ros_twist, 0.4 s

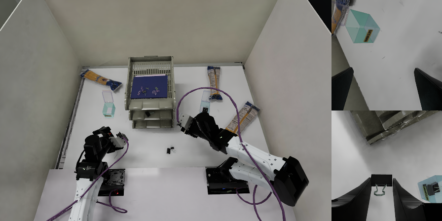R 226 -116 127, 59 57 -57, 81 -46 37, 29. L 208 294 89, 86 -22 -46, -51 -42 -75, 85. Camera -169 -6 968, 50 0 -86, -2 -100 -1

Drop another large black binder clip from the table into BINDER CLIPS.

right_twist: {linear: {x: 0.184, y: -0.192, z: 0.022}, angular: {x: 1.03, y: -0.32, z: -1.62}}
right_gripper: {position: 0.000}
left_twist: {linear: {x: 0.000, y: 0.000, z: 0.000}, angular: {x: 0.00, y: 0.00, z: 0.00}}
left_gripper: {position: 0.085}
